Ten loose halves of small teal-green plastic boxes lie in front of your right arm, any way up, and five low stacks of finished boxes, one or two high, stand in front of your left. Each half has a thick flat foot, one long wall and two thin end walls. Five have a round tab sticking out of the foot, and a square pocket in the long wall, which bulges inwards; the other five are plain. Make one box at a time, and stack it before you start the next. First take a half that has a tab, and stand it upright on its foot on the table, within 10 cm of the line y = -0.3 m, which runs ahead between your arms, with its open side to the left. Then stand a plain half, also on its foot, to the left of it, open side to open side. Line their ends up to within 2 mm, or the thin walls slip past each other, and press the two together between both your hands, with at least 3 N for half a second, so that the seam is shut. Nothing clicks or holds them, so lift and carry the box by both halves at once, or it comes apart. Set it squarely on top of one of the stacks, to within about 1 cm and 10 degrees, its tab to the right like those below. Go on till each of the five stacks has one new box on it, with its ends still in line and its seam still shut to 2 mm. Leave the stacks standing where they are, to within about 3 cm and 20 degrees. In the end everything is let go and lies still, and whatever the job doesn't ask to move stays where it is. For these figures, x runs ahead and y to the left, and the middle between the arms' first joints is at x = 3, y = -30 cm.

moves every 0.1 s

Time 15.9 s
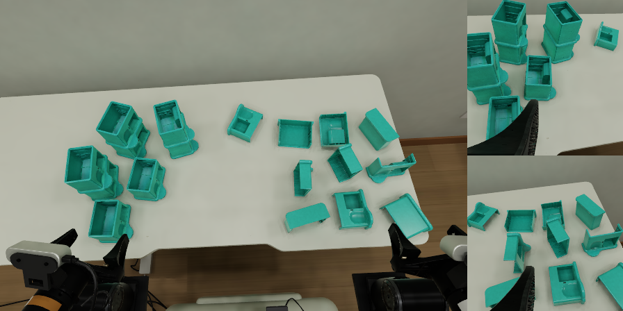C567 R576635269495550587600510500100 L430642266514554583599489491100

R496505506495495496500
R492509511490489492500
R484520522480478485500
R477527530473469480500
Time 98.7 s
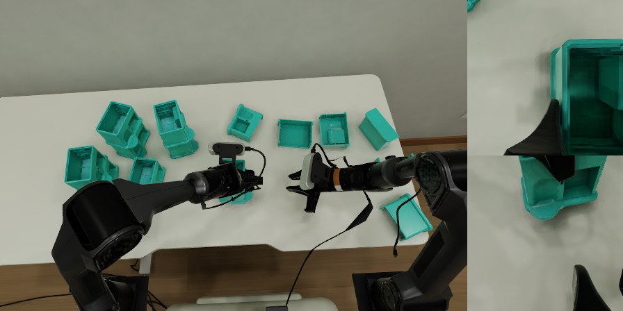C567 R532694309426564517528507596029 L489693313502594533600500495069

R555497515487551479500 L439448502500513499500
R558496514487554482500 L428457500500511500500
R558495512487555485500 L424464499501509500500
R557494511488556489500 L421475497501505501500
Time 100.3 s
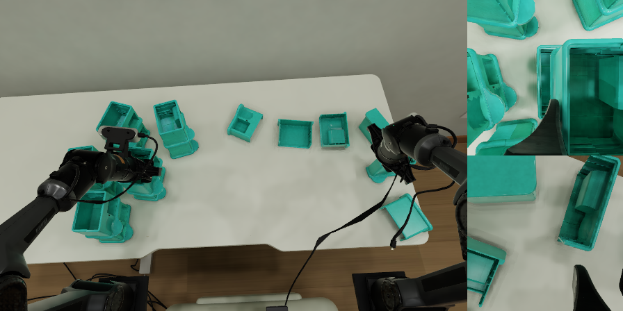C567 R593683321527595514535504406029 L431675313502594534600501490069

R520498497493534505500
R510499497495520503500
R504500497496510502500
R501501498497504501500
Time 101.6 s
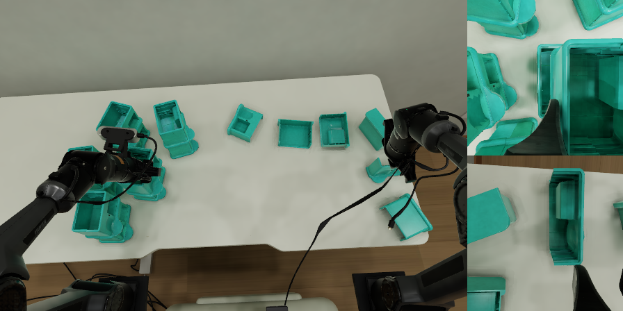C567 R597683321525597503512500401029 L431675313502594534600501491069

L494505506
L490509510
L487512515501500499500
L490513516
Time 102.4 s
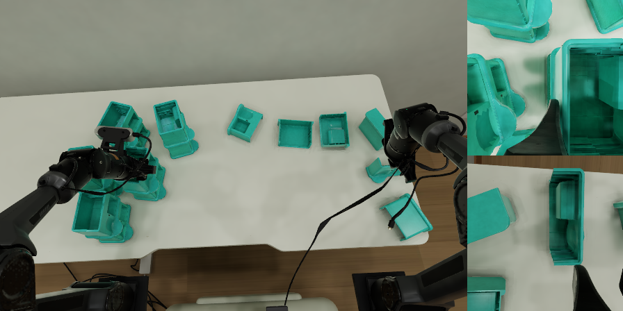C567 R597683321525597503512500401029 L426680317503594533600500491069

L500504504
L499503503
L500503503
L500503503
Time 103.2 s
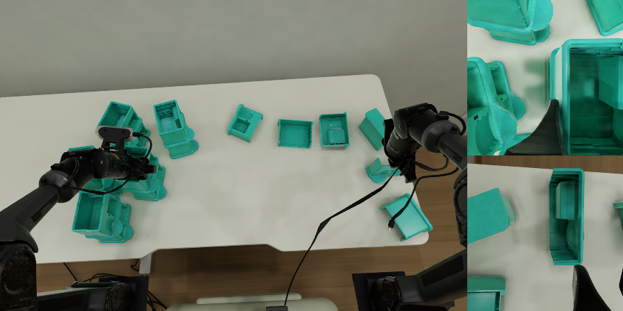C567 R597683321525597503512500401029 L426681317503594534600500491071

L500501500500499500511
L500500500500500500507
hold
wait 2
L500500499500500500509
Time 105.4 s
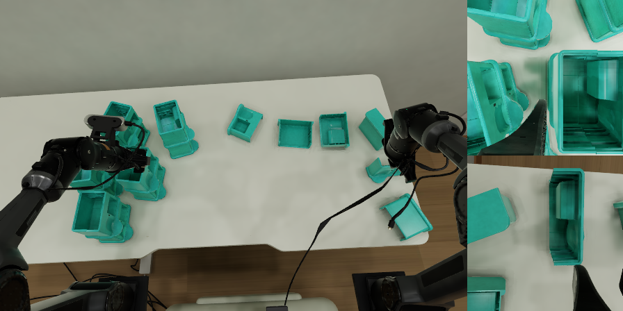C567 R597683321525597503512500401029 L426669318503594534600500492087

R503508501
R505516501
R508528502501501500500
R510536502
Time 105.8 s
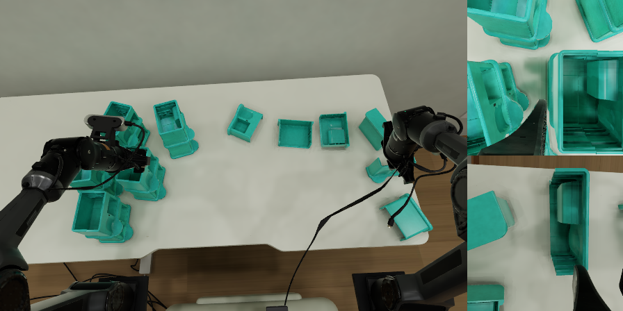C567 R599689321525597502511500401029 L426669318503594534600500492088

R511538500
R510535500
R507525500
R505517499
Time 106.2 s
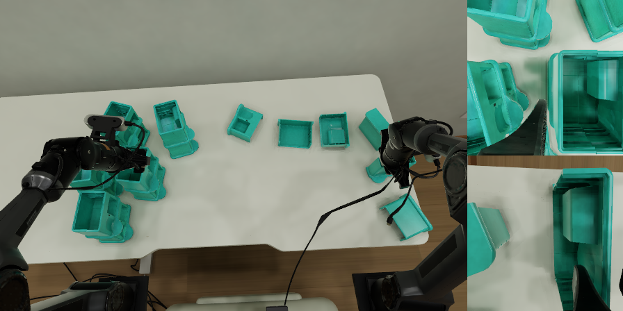C567 R601699322525597503510500401029 L426669318503594534600500492088

R503510498501498499491
R501506498500498499491
R501504497500499500475
R500503498500499500479
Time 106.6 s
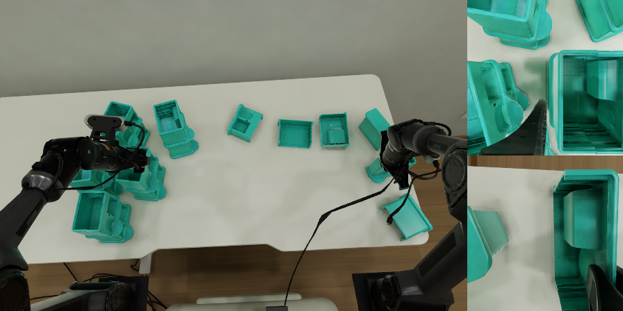C567 R602700322525597503511501401005 L426669318503594534600500492088

R500503498500499500493
R499503498
R500502497
R500502498
R499502498
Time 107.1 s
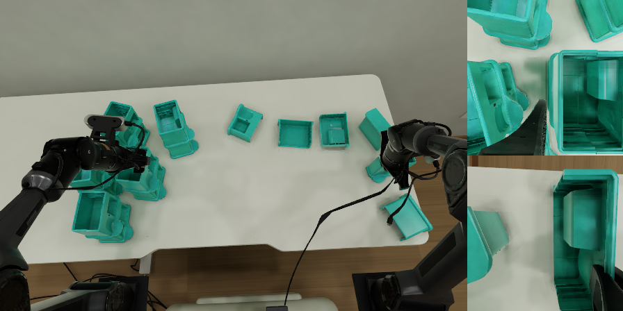C567 R602700322525597504511501401003 L426669318503594534600500492088

R499502498
R500502498
R500502498
R499502498
R499502498
R500502498
R500502498
R499496498
R499490498
R485484496498494500498
R472478497497488500498
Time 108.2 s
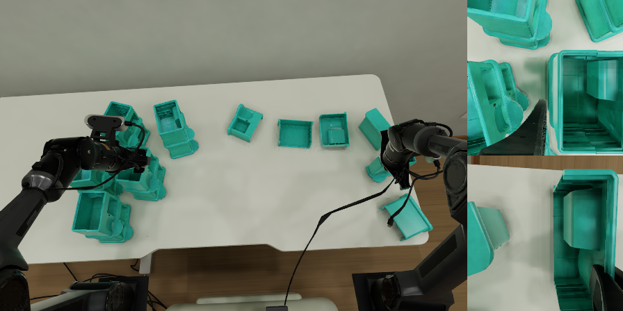C567 R601698322525597504514501401003 L426669318503594534600500492088

R450481494495478500498
R434487491494471501498
R425491489494467500498
R423492488494466500498
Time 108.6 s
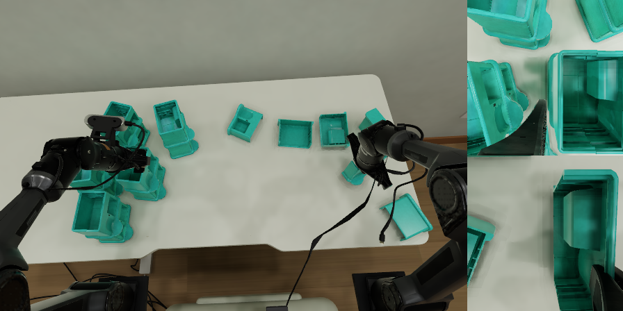C567 R580695319523597507546495411003 L426669318503594534600500492088

R424492488495466500498
R424492488496466500498
R424492489497466500498
R423492490498467500498
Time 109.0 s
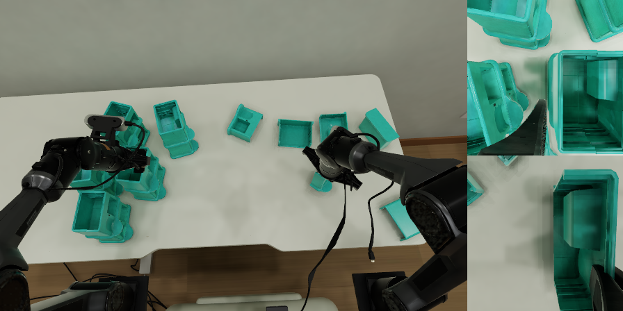C567 R555694315520597511577492437003 L426669318503594534600500492088

R422492492499468500498
R422493492499469500498
R422493491500471501498
R422493490501472502498
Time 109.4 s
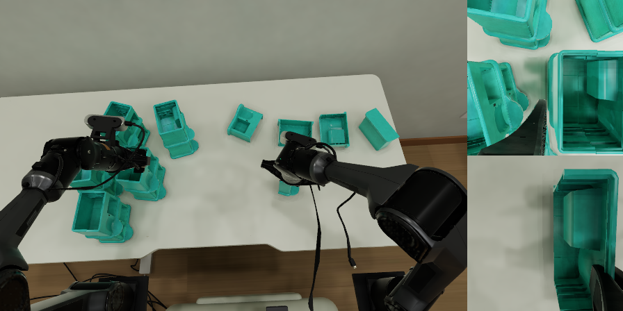C567 R529693312514597518594492468003 L426669318503594534600500492088

R423490489502475503498
R424486489503476504498
R438494491503481505498
R450504493503485505498
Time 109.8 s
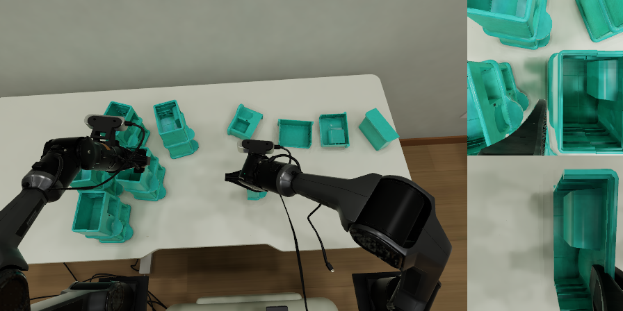C567 R507692309505597523600497493003 L426669318503594534600500492088

R470514496501492503498
R482517499501496503498
R489509501501498503498
R492501502502498502498
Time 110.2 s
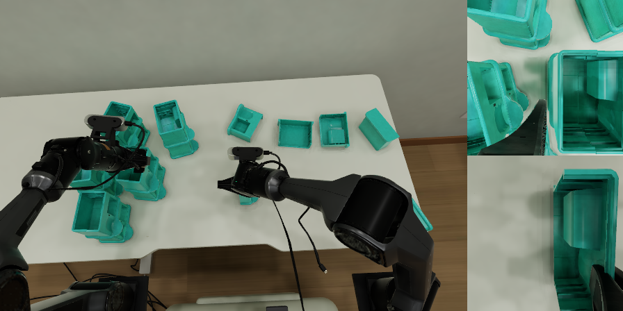C567 R503698308502597523600498498003 L426669318503594534600500492088

R494497501
R496496501
R496497500
R496497500
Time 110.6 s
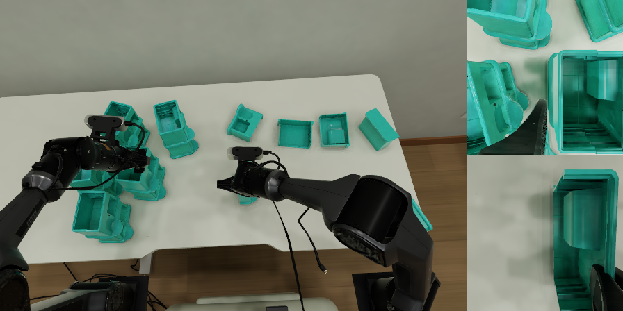C567 R502698308502597524600498499003 L426669318503594534600500492088

R496497500
R497497500
R497497501
R498497501
R498498501
R499498501
R499498501
hold
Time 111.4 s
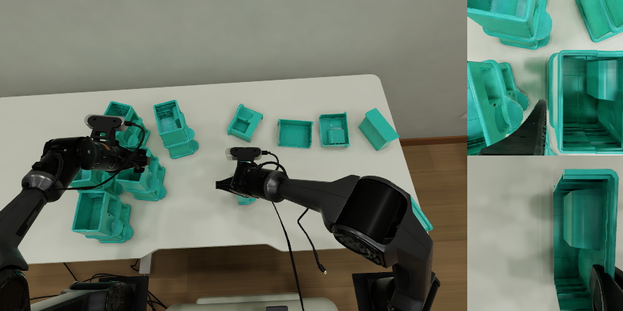C567 R502697308501597524600499499003 L426669318503594534600500492088

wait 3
R501503500
R501507500500500501498
R501511499
R502515498500501502498
R504514497
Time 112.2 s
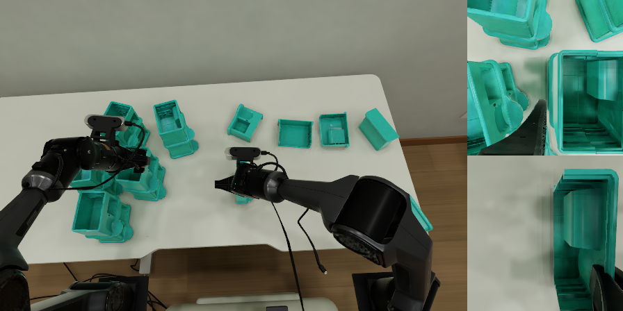C567 R500698308499597526600502499003 L426669318503594534600500492088

R505512497
R505509498
R505507498
R506508498
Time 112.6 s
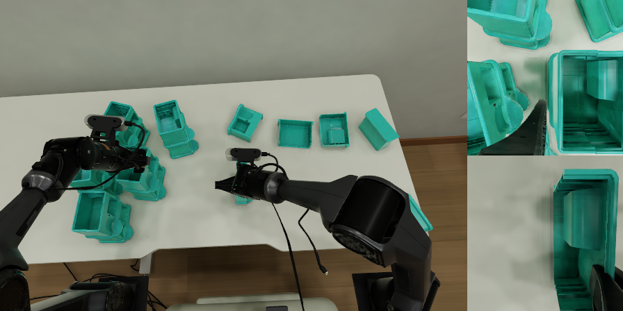C567 R501699308498597526600502499003 L426669318503594534600500492088

R506508498
R505506498
R503504499
R502503499
R502502499
R502502499
R502502499
R502502499
R502502499
R502502499500500499524
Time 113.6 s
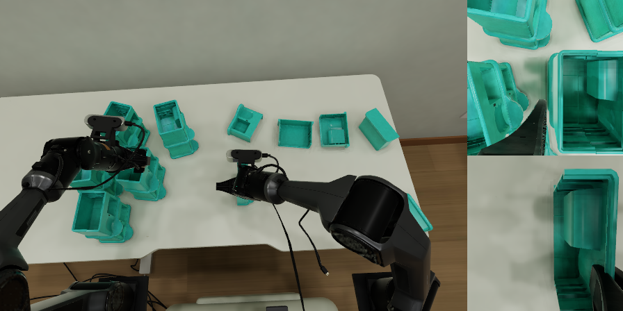C567 R501700308499597525600502499006 L426669318503594534600500492088

R502501499500500499524
R501492499500500499516
R498481501
R507470504503497501540
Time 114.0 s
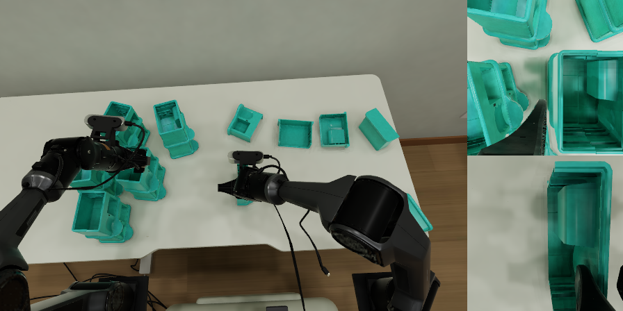C567 R503700307500597525600500499033 L426669318503594534600500492088

R516461507504494502540
R541469513508487502532
R563480518511481502513
R576490522514479503500
